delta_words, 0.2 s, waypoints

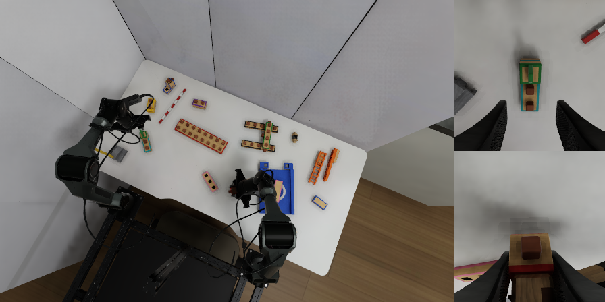R 28 1112 75, -49 87 -11, 20 -1 -98, 31. L -392 1028 335, 0 100 -2, 95 1 30, 44. Camera 1151, 0 97 22, 100 0 0

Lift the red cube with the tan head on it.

R right 23 up 42 near 15 tipaway 4 ccw 12 tipright 2 close 31 L right 0 open 1
